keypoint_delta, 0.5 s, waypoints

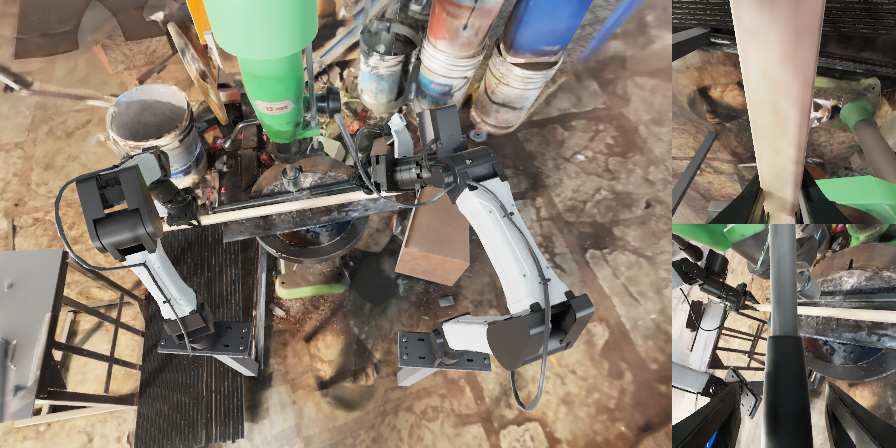R 58 598 434, -73 61 31, 68 61 41, 55. L -380 883 495, 20 98 -1, -19 5 98, 19. Camera 901, 0 88 48, 100 0 0

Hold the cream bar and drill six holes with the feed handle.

R500500500497498499503503502 L487497505499499489493502525
